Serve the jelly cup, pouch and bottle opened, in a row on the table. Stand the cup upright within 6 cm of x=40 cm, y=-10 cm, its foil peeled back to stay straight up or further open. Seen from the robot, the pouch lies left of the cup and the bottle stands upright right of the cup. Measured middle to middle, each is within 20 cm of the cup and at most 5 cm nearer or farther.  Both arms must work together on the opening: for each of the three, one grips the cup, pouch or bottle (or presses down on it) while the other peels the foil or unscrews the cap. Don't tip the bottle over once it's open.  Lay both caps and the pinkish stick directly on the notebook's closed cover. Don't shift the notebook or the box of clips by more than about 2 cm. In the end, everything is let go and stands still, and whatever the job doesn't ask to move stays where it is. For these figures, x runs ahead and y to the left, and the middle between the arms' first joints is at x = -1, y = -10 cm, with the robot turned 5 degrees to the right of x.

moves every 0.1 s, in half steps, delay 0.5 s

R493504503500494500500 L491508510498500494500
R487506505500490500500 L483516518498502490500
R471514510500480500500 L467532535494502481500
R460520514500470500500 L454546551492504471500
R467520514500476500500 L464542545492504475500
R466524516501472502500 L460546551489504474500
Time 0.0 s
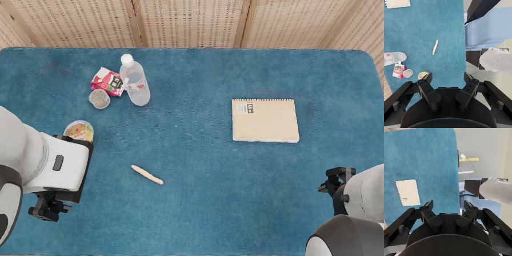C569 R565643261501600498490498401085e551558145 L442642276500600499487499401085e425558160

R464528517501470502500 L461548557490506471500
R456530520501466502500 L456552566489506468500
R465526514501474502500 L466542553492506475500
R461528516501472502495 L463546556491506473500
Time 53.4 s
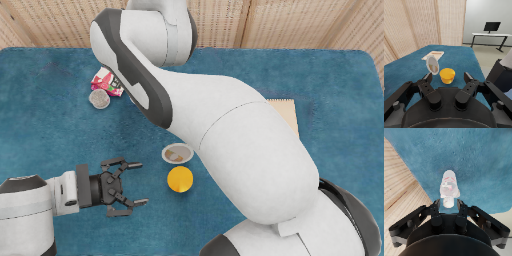C569 R458661364461591512471500404039e530592247 L473683285592534521523500403085e427554220

hold
hold
hold
hold
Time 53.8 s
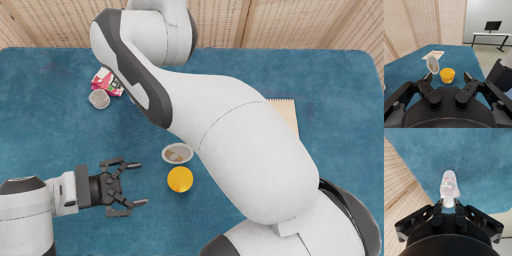C569 R458660364461591512471500404030e530591246 L472683285591534522523500403085e427554219

R507490497500504500490
R514478492
R534466482499510498490
R554456473499516498490
R572446466499520498490
R585440460499524498490
R582440458499524498490
R585450454499526498490
R586460452501526497490
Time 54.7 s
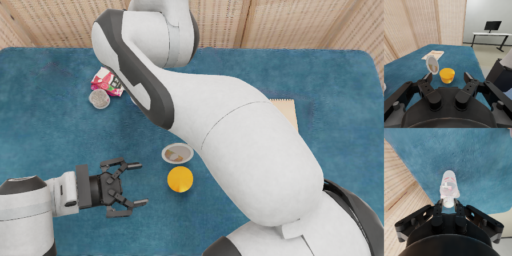C569 R461660362461591512469499405030e531588244 L473683284591535521523500403085e428554219

R590468450501526497490
R565472463502520499490
R566472462502520499490 L507498501
R568470466503522501490 L517494499
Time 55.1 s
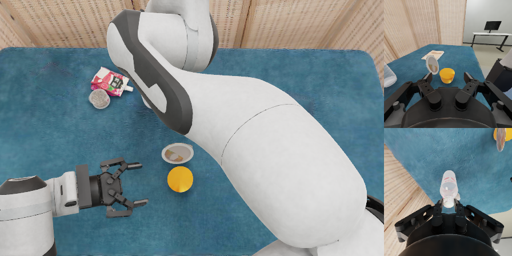C569 R473656358464592514461499408030e536578238 L473683284591535521523500403085e428554219

R578470464503524501490 L524490501501498502500
R560468473503520501490 L520490502
R562466468503522501490 L532482500
R563464463503522501490 L540472497502496504500
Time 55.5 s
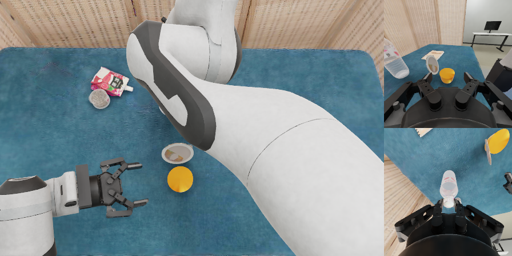C569 R485656352467593517453499412030e540569231 L473683284591535521523500403085e428554219

R568464459503524503490 L550466495500494504500
R571466447505526502490 L566458488500494506500
R573464440505526502490 L576452486500494506500
R567464436504526500490 L580448484500494506500
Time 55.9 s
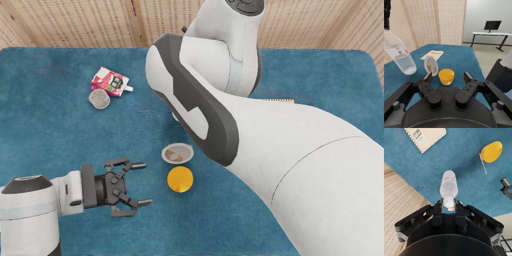C569 R495656347469593519446499416030e543564224 L476683285591535521523499403085e429553218

R559464428505526502490 L582450484500492506500
R551462425505526502490 L580454484500492506500
R548462422505526502490 L578460485500492506500
R544462417506526504490 L575474488500494506500
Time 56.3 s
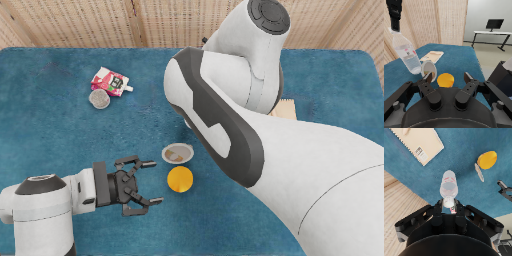C569 R506657339471593522438499421030e546559216 L485680285590538522524499403085e431552213

R541462416506526504490 L571488494500494506500
R539460417508526503490 L570498502499492507500
R526460442508520503490 L549502508500494504500
R525460444508520503490 L541510511500494504500
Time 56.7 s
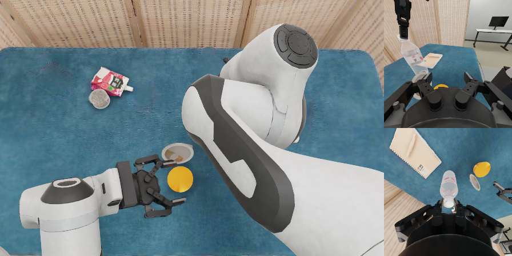C569 R515657328474593524431499428030e549554205 L499674284588541524527499404085e434551204

R527460444508522503490 L538520514500496504500
R532462435508524503490 L542528517500494504500
R522460454508518503490 L533524517
R524464449510518503490 L528528516
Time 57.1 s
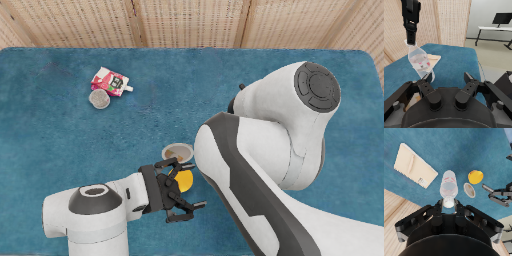C569 R522657314476593527424499435030e552551193 L510673281586544526529500404085e436550201

R523466451510520503490 L520530518
R523468456510520503490 L515530520504498505500
R518474460510518503490 L509524518
R514476471510514503490 L506514515
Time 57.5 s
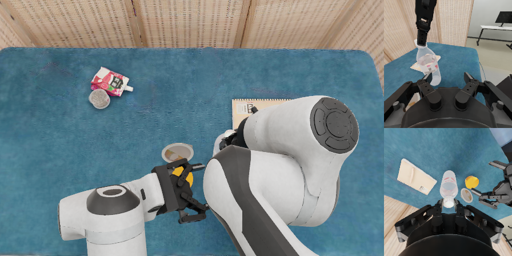C569 R526658304478593529419499442030e554550182 L516675282585546527531498405085e438551204

R509476481510514503490 L503508514
R503474492510512503490 L503504512
R500478500508510503490 L501502513
R498484505505508502490 L500502511
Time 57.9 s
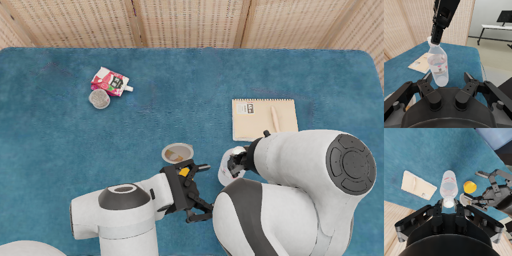C569 R531659294479593531415499447030e555550172 L518678282584547527532498405085e441552208

R497488508505506502490 L500502511
R495494509503506503490 L500502511
R495500509 L500502511
R493506509 L500502511
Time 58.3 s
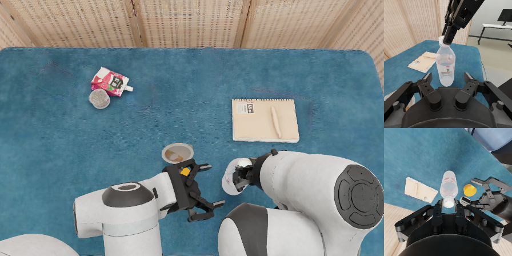C569 R533660289481592534413500451030e556551166 L519679283584547527532498405085e441552209

R493506509 L501502508
R490506508 L500504506
R490506508 L500504504
R490506508 L499502503
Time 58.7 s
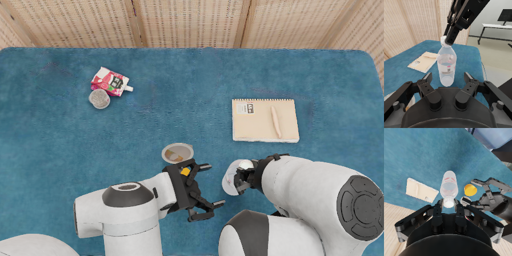C569 R534660289481591536412500452030e556551165 L519679283584547527532498405085e441552209

R492506508
R492506508
R492506508
R492506508
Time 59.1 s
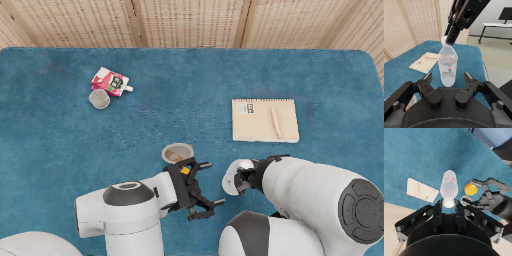C569 R534660289481591537412500453030e556551164 L519679284583547528532500405085e441552210

R492506508
R492506508498500501517 L508508503
R492506508498500501517 L516516507
R492506508493500499517 L531528511
R491502510490500496511 L545538514
R490496517481500491500 L560548519
R491494519473500487500 L566554523
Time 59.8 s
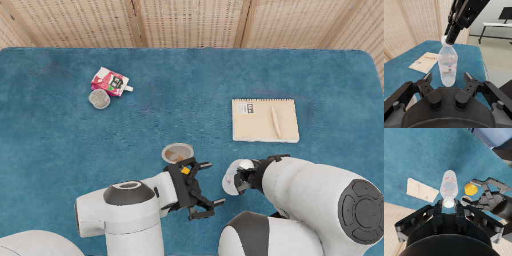C569 R534660289481591537412500453030e556551164 L519679284583547528532500405085e442552211

R490490523476502488500 L553546519
R492488527470502484500 L547540520
R494490526461504479500 L543534519
R494490528459504478500 L537526517
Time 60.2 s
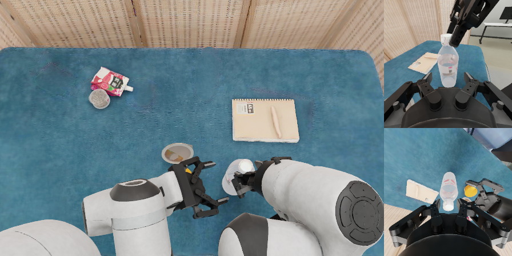C569 R534662287482592534412500453047e555551165 L523682286583547529533501405085e444554216

R494488533459504478500 L532520515
R497490534465504482500 L522512511
R498492533472504484500 L512506508
R500494530480504489500 L506502504
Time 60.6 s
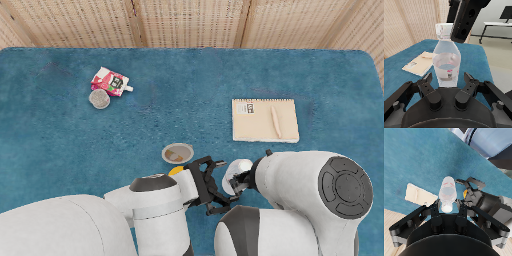C569 R533663286488597522412500452047e552551168 L531688288583547529532500405085e449558224

R501492528487504490500 L503500503
R504490524491504493460 L503498501500500500460
R505488522493504494460 L503498501500500500460
R504486520495504493460 L503498501500500500460
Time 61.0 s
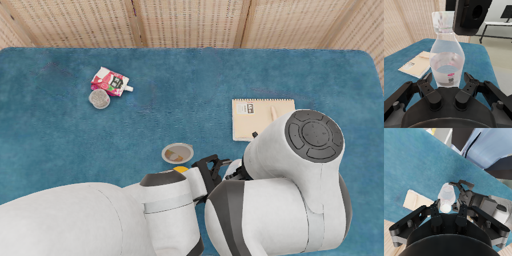C569 R533662287496600506412499452047e551550175 L534691289583547528532500405085e451560228

R501488519495504493464 L503498501500500500460
R501488517495504493470 L501498502500500500460
R499488518495504493470 L501498502499500498460
R499488518495504493470 L501498502499500498460
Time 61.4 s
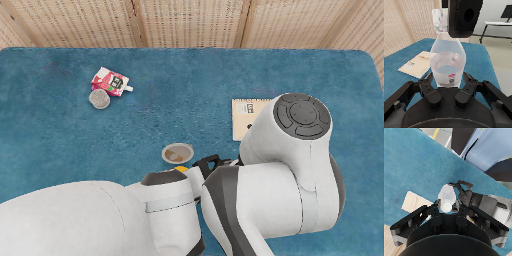C569 R532663288497600502412499452036e550550179 L535691290583547528532500405073e451560229

R499488518495504493490
R499488518495504493490
R499488518495504493490
R499488518496504495490
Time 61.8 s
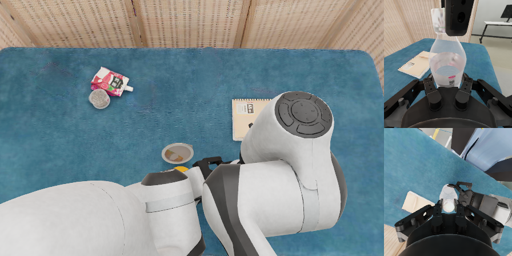C569 R533663288497600502412499452030e550550179 L535691289583547528532500405065e451560229

R499488518498456496490
R499488518500410500490
R500488515501368502490
R499488513502348504490
R496488512502344504490
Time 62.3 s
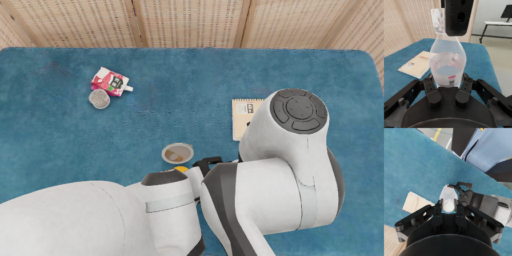C569 R533662288500600500412500452030e550550181 L535691289583547528532500405065e451560229

R495488509502380504490
R494488507502378504490
R493488503502366504490
R493488503502350504490
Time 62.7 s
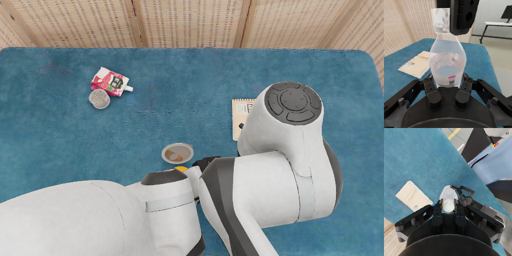C569 R533662289501600499453499412030e551550182 L535691290583547529533499405065e451560229

R492488501502342504490
R492492497502342504490
R493494494499382503490
R495490493499426503490
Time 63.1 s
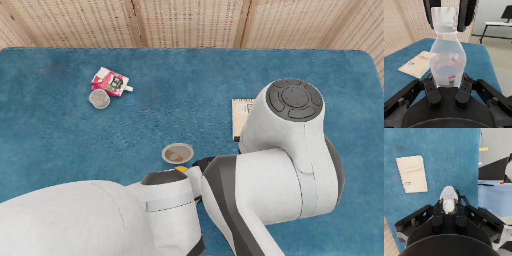C569 R534662290501600499506499400030e552550183 L535691290583547528532500405065e451560229

R496484491499462503490
R496480491499480503490
R498476490499486503490
R498472490501490502490
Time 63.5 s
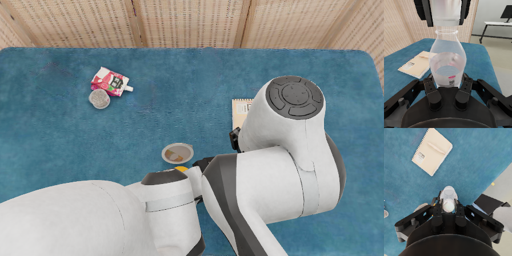C569 R533661291501600500571499429030e553550183 L535691290583547528532500405065e451560229

R498470490501492502490
R498472490501492502490
R499478492502492504490
R502484495502494504490
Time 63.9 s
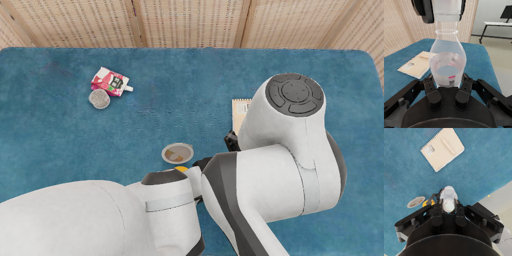C569 R533660291501600499579499439030e553550183 L535691290584547528532500405065e451560229

R502488495502494504490
R502490495502494504490
R500490496502494504490
R500490496502494504490
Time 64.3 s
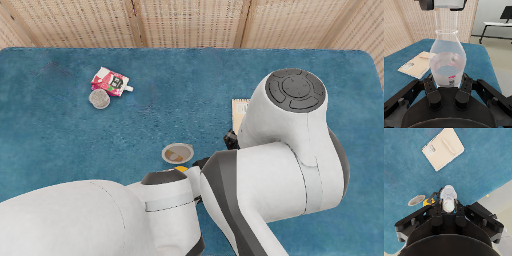C569 R532657291501600499580498440030e553550182 L535691290584547528532500405065e451560229

R500490496502494504490
R500490496502494504490
R500490496502494504490
R500492496501494502490
R500494496
R500498496
hold
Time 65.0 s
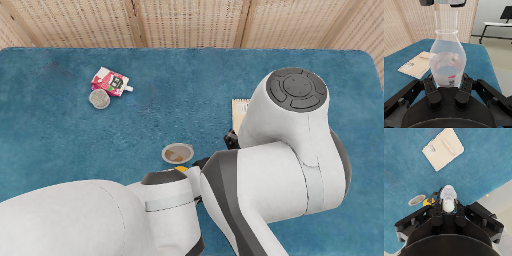C569 R533656291501600499580498440030e554550181 L535691290584547528532500405065e451560229

hold
hold
hold
hold
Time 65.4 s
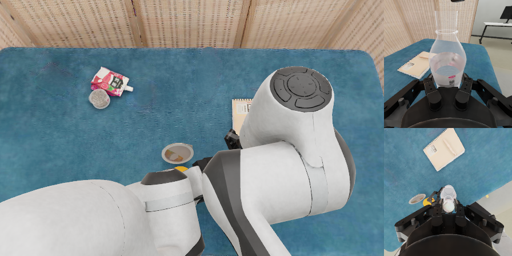C569 R533655290501600499581499442030e554550181 L535691290584547528532500405065e451560229

hold
hold
hold
hold
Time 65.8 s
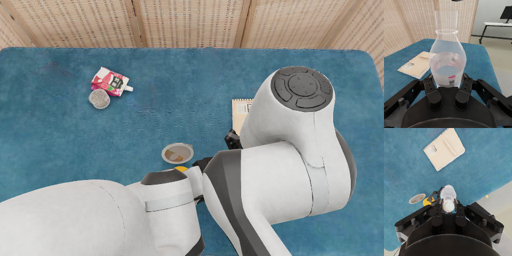C569 R533655290501600499582499442030e554550180 L535691290584547528532499405065e451560229

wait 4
R503494512501504502490 L500500500501500502520
R505488524501506502490 L500500500501500502520
R514484550501512502490 L500500500501500502520
R522482573501518502490 L499502498501500502514
R526492595500524500490 L498506496499500503506
R531508606497528499490 L498510494
R528518605495528498490 L498510494
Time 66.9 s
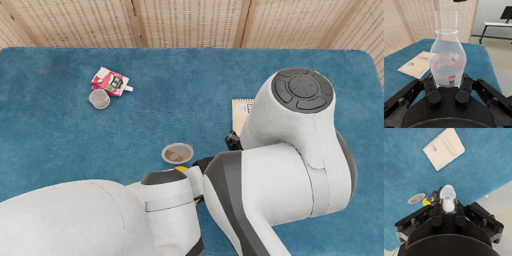C569 R533655290500600499581499442030e554550181 L535691290584547528532500405071e451560229

R527536603495528498490 L492508492
R526548604495528498490 L487504490
R526556604496530500490 L483500490
R518548586497524499490 L482502488
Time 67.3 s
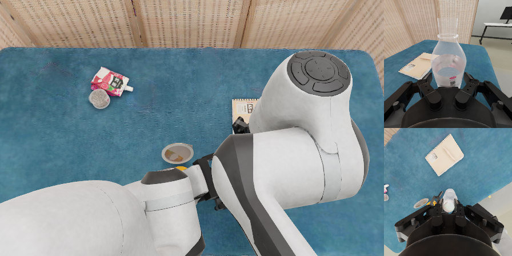C569 R537652299499600502577502436030e554550186 L535689290584546529532500405085e451560228

R518554586498524501490 L472496484
R517560588500524500490 L461490479
R519566594501528502490 L451484477
R515558583501524502490 L457486479
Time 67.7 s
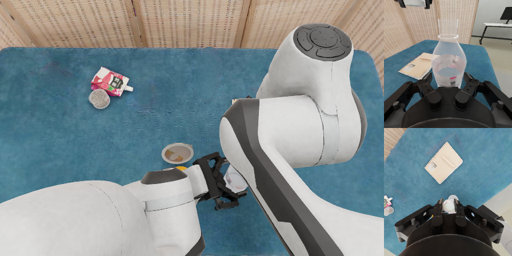C569 R542656310500600500569500428030e553552197 L535689291584546529533500405085e451560228

R515564583501524502490 L449478480500502506500
R516570586503526501490 L441472483501504508500
R516576591503528501490 L431466485502504510500
R513566579501524502490 L438474487501502508500
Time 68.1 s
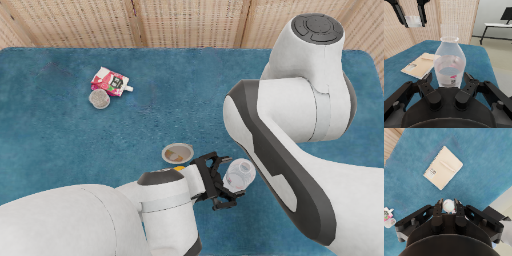C569 R545663319501600499562499421030e552555208 L532687290584546529533500406085e449558225

R513572579501524502490 L435470494503502512500
R515576583502526504490 L431470500502504516500
R516582586503530503490 L425464507503504518500
R513570575503524503490 L438472506502502516500
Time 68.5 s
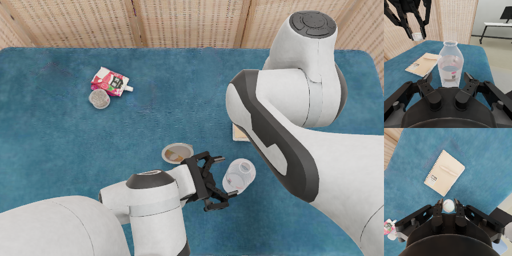C569 R548671327501600499554499416030e552560218 L526683289583547528532501405085e446555220

R512580571503524501490 L438470517503502518500
R510586567503524501490 L436472524504504520500
R509596570503526501490 L430468535505506524500
R507580558502520504490 L445478529504504520500
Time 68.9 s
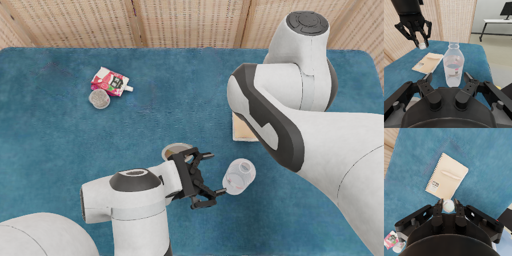C569 R551679335501600499545499411030e551565227 L518677291581551528530504405085e442553212

R506578552502518504490 L447476539504504520500
R505574548503518503490 L447474545505504522500
R504574546503518503490 L444472558505506524500
R501560539503514503490 L454480547503502518500
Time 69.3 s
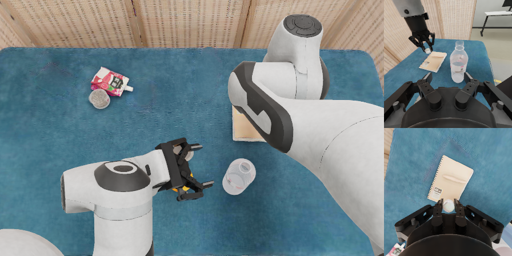C569 R553689341501600499537498407030e551572235 L510671295578556528528509404085e438551206

R501556534503512503490 L454478551503504518500
R500550530503512503490 L452480552504504520500
R500550526503512503490 L445474561504506524500
R499542524503510503490 L456480551503504518500
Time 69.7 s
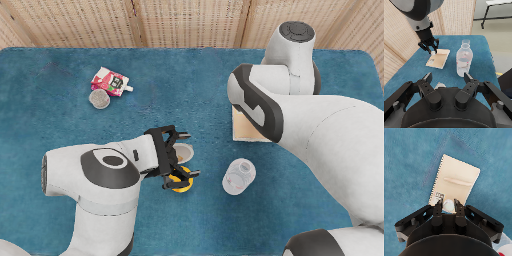C569 R554698345501600498531498405030e551578241 L502666301573562527524514404085e436550202

R498536522503508503490 L455480553504504520500
R498530522503508503490 L451484555504506520500
R498526522503508503490 L444482564505506522500
R498526520503508503490 L437486573504508524500
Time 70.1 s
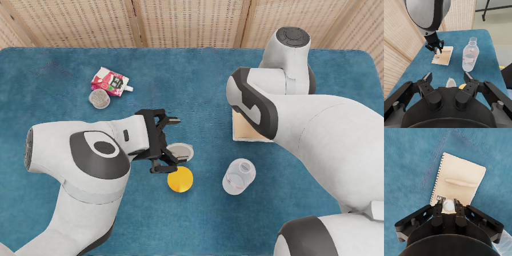C569 R554703347501600498529498404030e551581244 L495661309568568527520518404085e435550201

R498528520503508503490 L435496579504508524500
R497528519503508503490 L441506578501510523500
R497526519503506503517 L444524579498510522500
R497524519503506503517 L444538579498512522500
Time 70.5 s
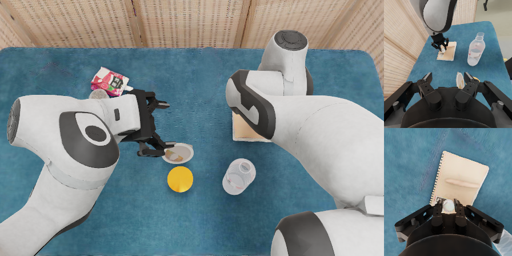C569 R555705347501600498528498404030e551583245 L488656317562574527516522404085e434550202

R497522519503506503517 L446544579498512520500
R497522519503506503511 L448556578498512520500
R497522519503506503500 L448562580498512520500
R498520516501506502500 L448568580497514523500
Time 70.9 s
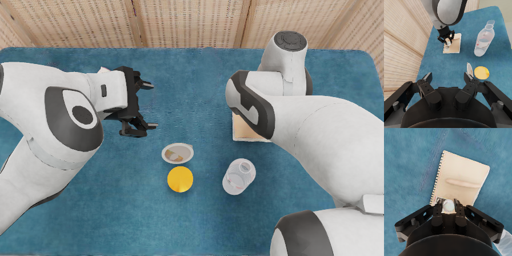C569 R555706347501600499528498404030e551583245 L477652327553580529510528405085e434551206

R498514512 L465556562498510516500
R497504508 L463558563498510516500
R496494506 L459562564499510518500
R494486502 L452568572500512522500
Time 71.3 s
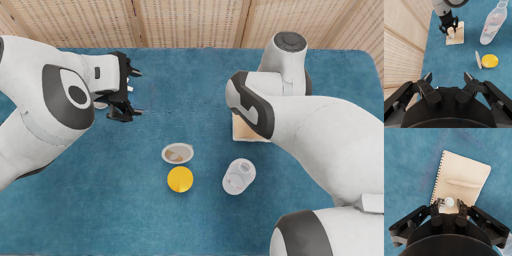C569 R555707348501600499527499404047e551584246 L469656337545585528503530405085e434552214

R496488500 L462558561499510518500
R495478498 L459562564499510518500
R496470495 L456566568499510520500
R495460493 L449570575500512522500
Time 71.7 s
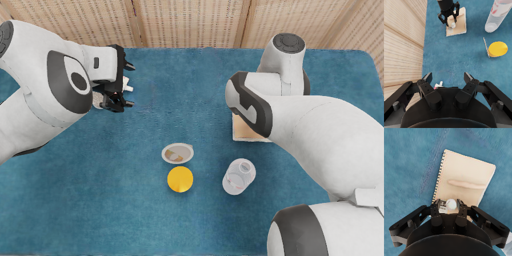C569 R555709349501600500526500403047e551586247 L461663345538589526496529405085e434556225

R496462491 L461560562501508517500
R497450486 L461566564501510517500
R497438482 L460572566499510520500
R496428480 L454578573500512522500
